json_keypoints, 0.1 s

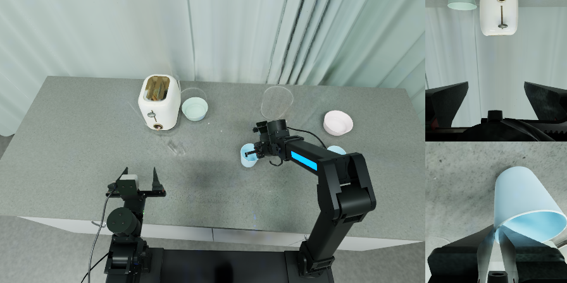R 403 -139 96, 41 25 -88, -32 94 12, 4. L 246 261 249, 100 3 -9, -3 100 2, 83. Camera -28 20 923, 49 3 -87, 2 -100 -2
{"right": {"points": [354.0, -169.2, 201.8, 406.9, -150.9, 94.9, 399.0, -127.9, 97.8]}, "left": {"points": [126.3, 257.4, 259.8, 244.1, 312.9, 250.1, 247.3, 209.8, 247.7]}}

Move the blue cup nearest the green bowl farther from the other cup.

{"right": {"points": [359.1, -164.4, 195.6, 411.7, -142.7, 89.5, 404.7, -124.1, 91.8]}, "left": {"points": [126.3, 257.4, 259.8, 244.1, 312.9, 250.1, 247.3, 209.8, 247.6]}}
